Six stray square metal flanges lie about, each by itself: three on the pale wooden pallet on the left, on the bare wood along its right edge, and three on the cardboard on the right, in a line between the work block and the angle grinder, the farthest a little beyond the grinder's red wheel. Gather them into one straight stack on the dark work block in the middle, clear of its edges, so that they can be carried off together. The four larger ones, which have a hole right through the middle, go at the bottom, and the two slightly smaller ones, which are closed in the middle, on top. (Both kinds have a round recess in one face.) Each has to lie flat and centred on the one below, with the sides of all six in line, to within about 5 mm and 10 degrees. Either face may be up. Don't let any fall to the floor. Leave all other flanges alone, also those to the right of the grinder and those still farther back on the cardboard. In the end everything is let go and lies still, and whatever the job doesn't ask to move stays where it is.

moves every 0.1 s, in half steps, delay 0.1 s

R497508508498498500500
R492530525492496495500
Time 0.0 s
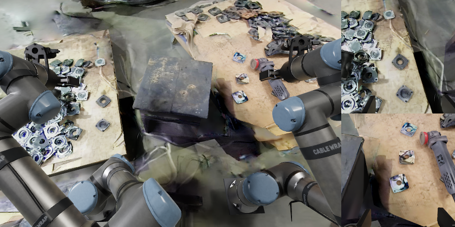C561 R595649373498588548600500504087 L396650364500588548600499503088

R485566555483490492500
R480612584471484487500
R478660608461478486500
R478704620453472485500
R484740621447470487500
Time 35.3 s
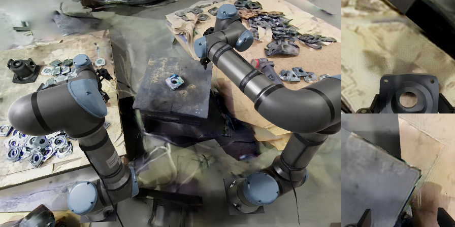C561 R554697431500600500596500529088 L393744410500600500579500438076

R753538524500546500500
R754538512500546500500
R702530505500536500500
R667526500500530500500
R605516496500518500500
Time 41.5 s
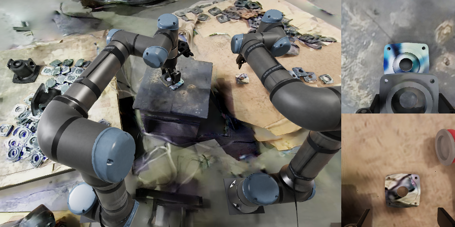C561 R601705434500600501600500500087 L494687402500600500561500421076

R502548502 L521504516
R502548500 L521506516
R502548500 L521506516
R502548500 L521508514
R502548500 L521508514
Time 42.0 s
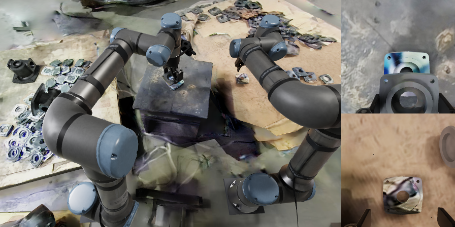C561 R601711435500600501600500500087 L497688404500600500561500421076

R502548500 L521510514
R502548500 L519512514
R500548498 L517516514
R500548498 L517518512
R500548498 L513520509
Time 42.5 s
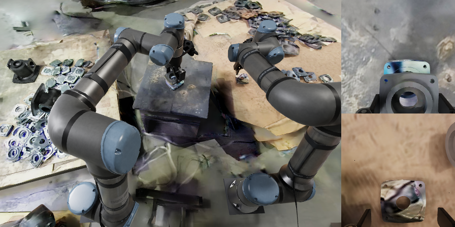C561 R601718435500600501600500500087 L500690406500600500561500421076

R500548498 L511522507
R500546498 L508524505
R500542498 L506528503
R500536498 L502526500
R500530498 L502524500
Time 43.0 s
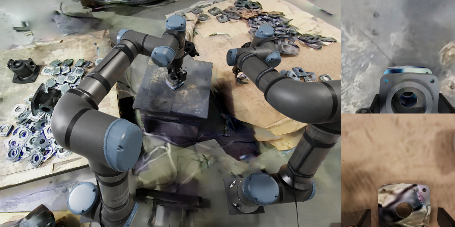C561 R601724435500600501600500500087 L501693408500600500561500421076

R500524498 L502518498
R500518498 L500514498
R500512498 L500510498
R500510498 L500506498
R500508498 L500504498
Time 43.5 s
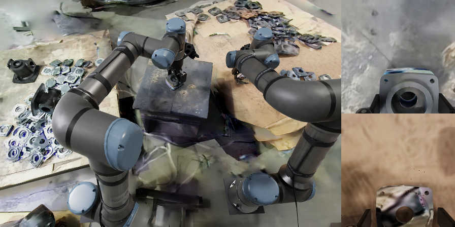C561 R601726435500600501600500500087 L501695408500600500561500421076

R500506498
R500504500498500500465 L500502498498500500514
R500500500498500500465 L502500500498500500512
R500498500498500500465 L502500500498500500512
R500496502 L502498500500500500512
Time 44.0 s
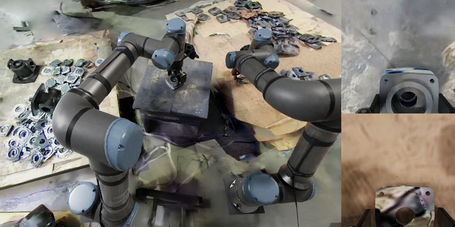C561 R601728435500600500600500500081 L501696407500600500561500421076

R500490502500500500477 L502490502500500500512
R500484502502500500477 L500486500
R500474502502500500477 L500474500
R500466500 L498466500
R500458500 L498458500
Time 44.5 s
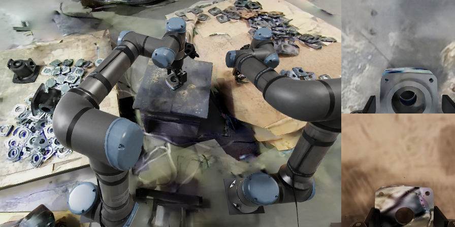C561 R601727435500600499600500500076 L501695407500600499561500421088

R500454500 L496454500
R498452500 L494450499
R498452502 L492450501
R498452502 L492460501
R496452500 L494472501
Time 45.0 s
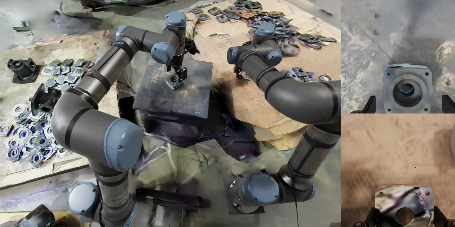C561 R601721435500600499600500500076 L501689407500600499561499421088

R496452500 L496482500
R496452500 L498490500
R496462500 L498494500
R496464500
R496466500
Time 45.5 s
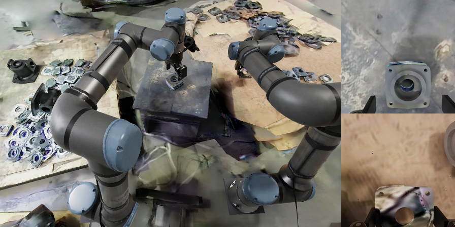C561 R601714435500600499600500500076 L500686407500600499561500421088

R496468500
R496468500
R496470500
R496472500
R496474500
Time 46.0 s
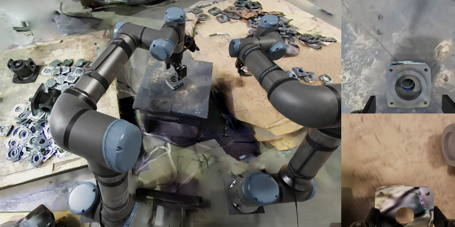C561 R600710434500600499600500500076 L500685408500600500561500421088

R496476500
R496478500
R496478500
R496480500
R496480500
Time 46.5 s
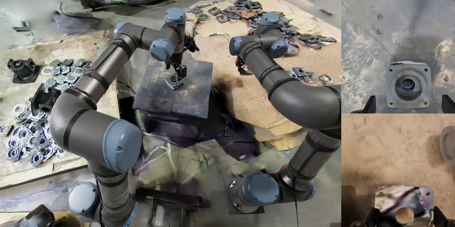C561 R600708434500600499600500500076 L500686407500600500561500421088

R496482500
R496484500
R498486500
R498488500
R498488500
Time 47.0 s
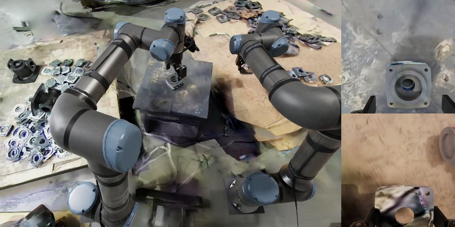C561 R599706434500600499600500500076 L500686407500600500561500421088

R498488500
R498486500
R498486500
R498486500
R498486500
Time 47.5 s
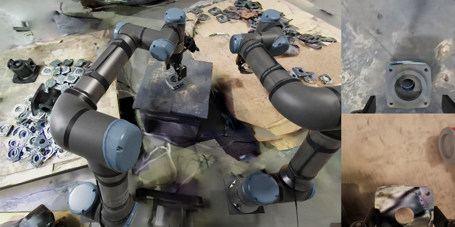C561 R599704434500600499600500500076 L500686407500600499561500421088

R496488500
R496488502
R498488502
R498490502
R498492500
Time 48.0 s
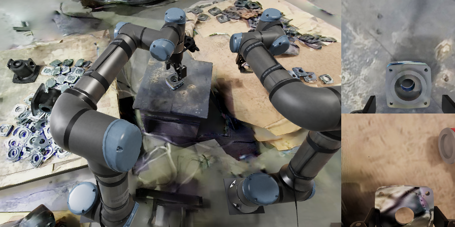C561 R599703434500600499600500500076 L500686407500600500561500421088

R498494500
R498494500
R500496500
hold
hold
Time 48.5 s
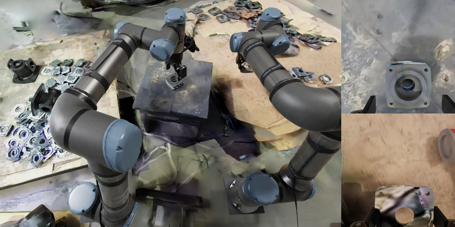C561 R599702434500600500600500500076 L500686407500600500561500421088

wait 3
L495500512
L476506544500502500500
L445514591500506500500
L404526648500512500500
L354540701500518500500
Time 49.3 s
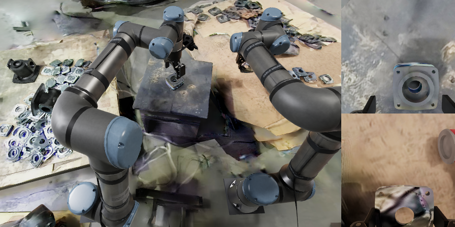C561 R599702434500600500600500500076 L498686412500600500561500420088

L373536671500516500500
L331550697500518500500
L368540644500514500500
L317556675500518500500
L355544633500514500500
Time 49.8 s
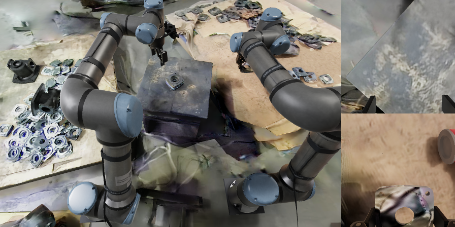C561 R599702434500600500600500500076 L477692439500600500554500416088

L296564663500518500500
L338552623500514500500
L275572647498518500500
L323558610498514500500
L263578624498518500500
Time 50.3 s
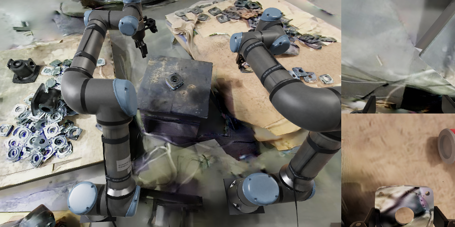C561 R599703434500600500600500500076 L451700461500600500546500411088

L315562591500512500500
L261580600500516500500
L314564571500512500500
L270580574500516500500
L243590566500518500500
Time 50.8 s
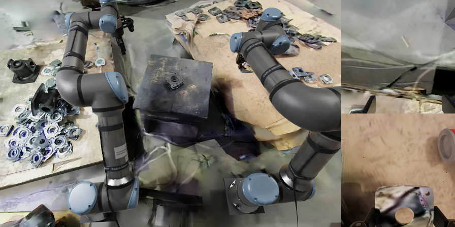C561 R599702434500600500600500500076 L420710476500600500539500408088

L290574550500514500500
L283578540500514500500
L307572526498512500500
L342560517498510500500
L387544509498508500500
